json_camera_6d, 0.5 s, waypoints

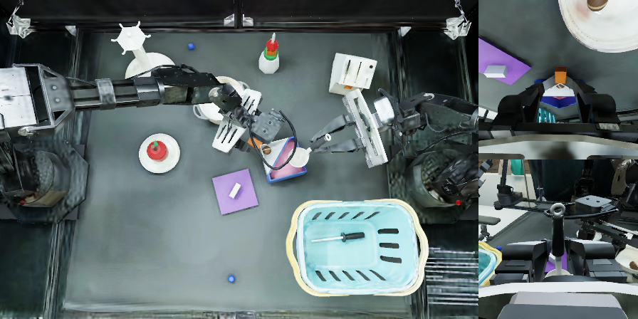R 155 -29 677, -95 31 6, -29 -94 20, 14. L 29 -48 805, 41 43 81, 50 -85 19, 40. Camera 850, 0 -21 -98
{"right": {"position": [0.155, -0.029, 0.677], "rotation": [-0.122, -0.167, -0.978, -0.294, -0.935, 0.196], "gripper": 0.014}, "left": {"position": [0.029, -0.048, 0.805], "rotation": [-0.765, -0.321, 0.558, 0.497, -0.846, 0.195], "gripper": 0.040}}

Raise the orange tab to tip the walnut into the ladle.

{"right": {"position": [0.149, -0.036, 0.694], "rotation": [-0.122, -0.221, -0.968, -0.269, -0.931, 0.246], "gripper": 0.000}, "left": {"position": [0.030, -0.052, 0.794], "rotation": [-0.755, -0.316, 0.574, 0.494, -0.851, 0.181], "gripper": 0.040}}
